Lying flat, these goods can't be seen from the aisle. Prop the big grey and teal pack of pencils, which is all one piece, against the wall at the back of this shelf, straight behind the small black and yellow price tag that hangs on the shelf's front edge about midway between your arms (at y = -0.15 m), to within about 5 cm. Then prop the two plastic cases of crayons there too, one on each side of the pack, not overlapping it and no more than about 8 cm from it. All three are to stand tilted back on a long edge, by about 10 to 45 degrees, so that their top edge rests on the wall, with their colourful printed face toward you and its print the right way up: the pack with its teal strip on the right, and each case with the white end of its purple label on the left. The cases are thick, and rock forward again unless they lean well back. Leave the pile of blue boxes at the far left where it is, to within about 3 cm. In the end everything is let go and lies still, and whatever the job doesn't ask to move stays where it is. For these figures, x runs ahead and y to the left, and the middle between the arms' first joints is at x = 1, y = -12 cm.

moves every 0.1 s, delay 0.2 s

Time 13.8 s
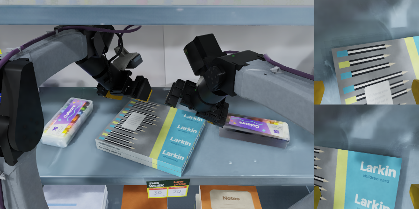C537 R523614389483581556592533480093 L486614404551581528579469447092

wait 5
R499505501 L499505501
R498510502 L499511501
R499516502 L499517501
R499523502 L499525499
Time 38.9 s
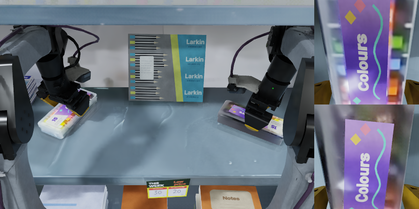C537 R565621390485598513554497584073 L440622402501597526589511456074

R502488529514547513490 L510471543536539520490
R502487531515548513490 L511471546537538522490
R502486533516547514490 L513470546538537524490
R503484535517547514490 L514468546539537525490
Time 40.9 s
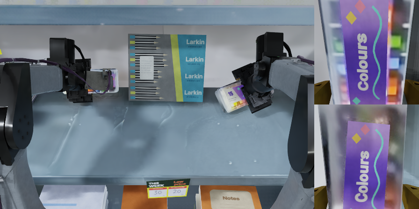C537 R566617419501568573535568436073 L449619434513554583503584445074

R505487540519522515490 L503502504503502503490
R504493540516517511490 L503502504503502503490
R505495538514512506490 L503502503503501503490
R505496535512509503490 L503503502502501502490
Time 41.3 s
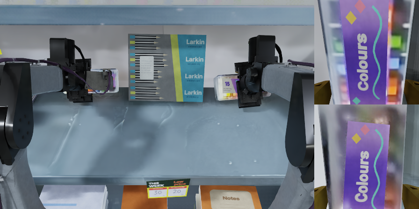C537 R565618426507561579508579439073 L449619435513553583503584446074

R504500527508506502490 L503502501
R503503522506505502490 L502502501
R502505516504504501490 L502502500
R502507514502503501490 L501502499
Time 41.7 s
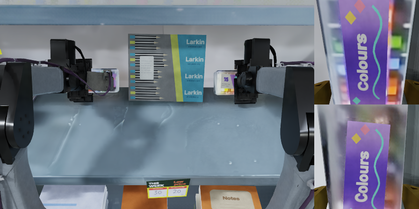C537 R566618432510555583502583445073 L449619435513552585501585448074

R502507512501503501490 L500502499
R501507511501503501490 L499502498
R501507510501503501490 L499502498
R501507510501503501490 L499503498
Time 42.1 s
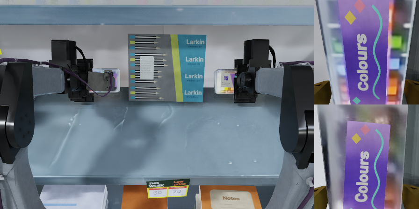C537 R567618434511553584502584446073 L450619436513551585500586448074

R501507510 L499502498
R501507510 L499502498
R501506509 L499502498
R502505507 L499502498
R501505506 L499502498
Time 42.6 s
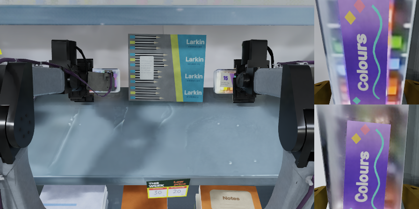C537 R567619435513553584501585447074 L450619436513551585500586449074

R501504505 L499502498
R500504504 L499502498
R500504504 L499502498
R500504504 L499502498
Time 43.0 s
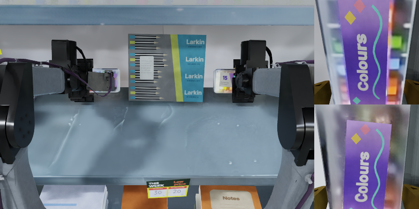C537 R566619435513552584501585447074 L450619436513551585500586449074

R500504503 L499502498
R499504503 L499502498
R499504503 L499502498
R499504503 L499502498
R499504503 L499502498
R499504503 L499502498
R499503503 L499502498
R499503503 L499502498
R499503502499499501514 L500502498499500500514
R499503502499499501514 L499502498499500500513
R499503502499499501512 L499502498499500500512
R500506499 L500506497
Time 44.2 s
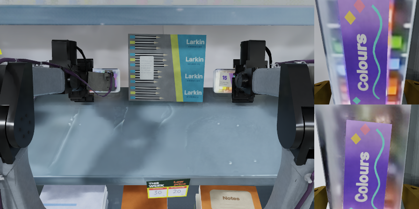C537 R566619436513552585500585448079 L450619436513550585500586449079

R501506498 L500506497
R501506497 L500506497497501499500
R501506497 L500506497
R501506497 L500506497
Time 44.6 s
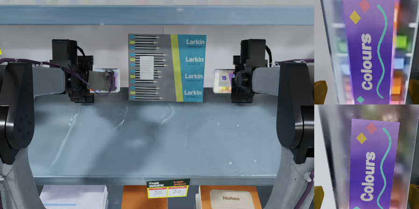C537 R566618437512551585499586448086 L450618436512550586500587450085

R501506495 L501506495
R501506492 L501506492
R501505487 L501504487
R501504482 L502503482
R501501472 L502499473
R501497463497500499500 L502495467
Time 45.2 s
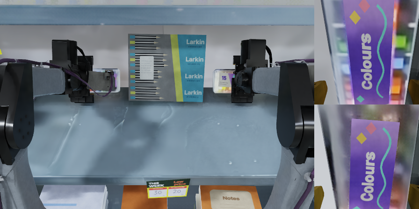C537 R566618437512551585499586449086 L450618435512549586499587450085

R502489456497500499500 L502489462
R503483455497500499500 L502481461
R503479462 L502477467
R503474470 L502473475
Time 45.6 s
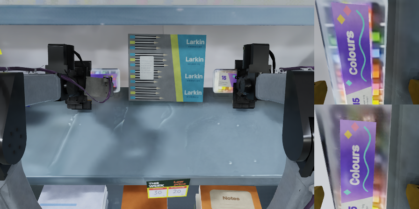C537 R566619428511553584499585447085 L450619426512552584499585447085

R503474481504500498500 L502471488505500498500
R503475489506500498500 L502470496508500498500
R503476493506501498500 L502469501510500498500
R502475495507501497500 L501468503510500498500
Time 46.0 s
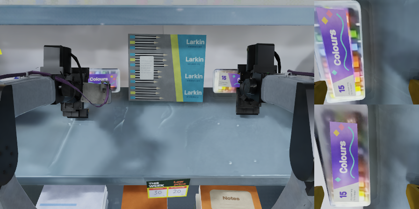C537 R566618421511558581498581442085 L450620418512559580498580440085

R502474496508501497500 L501468503510500498500
R502472498509500498500 L502468504510500498500
R502474498508500498500 L501469504510500499500
R502481500506500498500 L501474505509500499500
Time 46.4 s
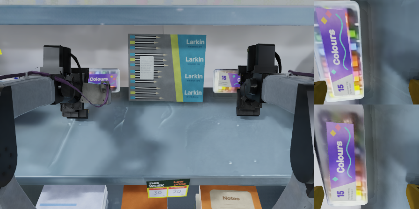C537 R566618419511559580498581441085 L450619417512559580499580441085

R502489501504500498500 L501481506507500499500
R502495503503501499500 L501486507506500499500
R502496503 L501488507505501500500
R502497502 L501490506504501500500
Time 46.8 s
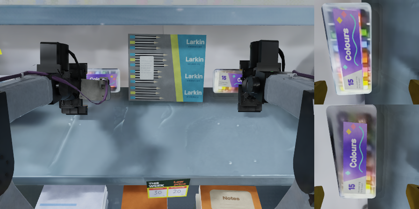C537 R566613419511555583499583445085 L450615416512556582500583444085

R501498501 L501492504
L500495503
hold
hold
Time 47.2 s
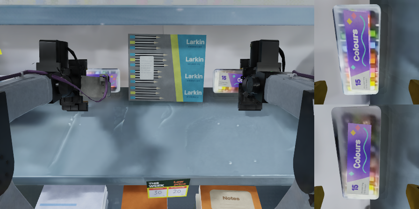C537 R566612419512553584500585447085 L450612418513552584500585447085

L500502500
L499502500
L500502500
L500502500
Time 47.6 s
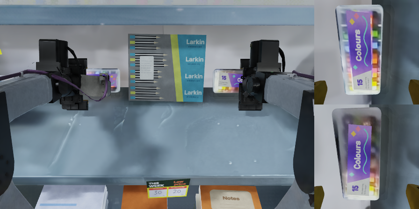C537 R566612419512553584500585447085 L450612418513552585500585448085

L500502500
L500502500
L500502500
L500502500
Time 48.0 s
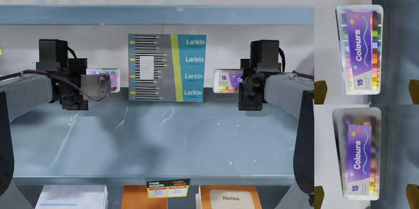C537 R566612419512553584500585447085 L450612418513552585500585448085

L500502500
L500502500
L499502500
L500502500
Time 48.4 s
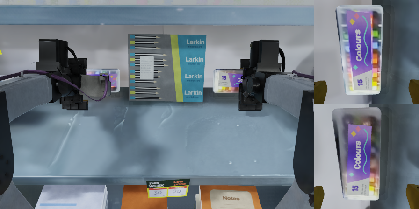C537 R566612419512553584500585447085 L450612418513552585500585448085

L500502500
L499502500
L500502500
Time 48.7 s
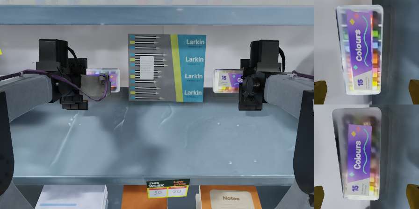C537 R566612419512553584500585447085 L450612418513552585500585448085

L500502500
L500502500
L500502500
done
